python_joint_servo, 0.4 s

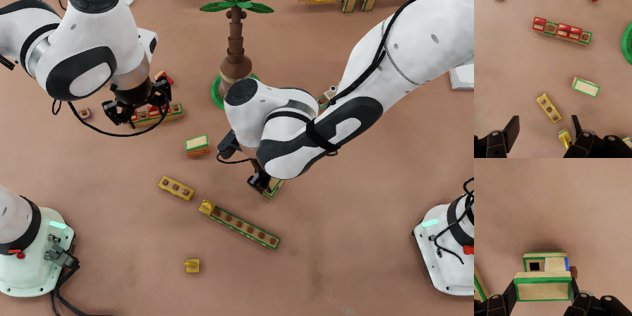R joints 44 22 28 -129 -7 131 23, 125 -84 67, -15 -24 -96, 82 -58 1, 63. L joints -30 -31 -28 -150 -15 120 -74, 202 211 265, 0 0 -100, 47 -88 0, 65. Camera -236 -6 1048, 40 2 -92, 0 -100 -2
right.servo_j([0.760, 0.376, 0.496, -2.243, -0.120, 2.281, 0.403])
right.gripper.move(0.063)
left.servo_j([-0.522, -0.539, -0.482, -2.620, -0.269, 2.101, -1.287])
left.gripper.move(0.065)

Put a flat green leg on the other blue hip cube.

right.servo_j([0.778, 0.401, 0.495, -2.232, -0.136, 2.313, 0.419])
right.gripper.move(0.023)
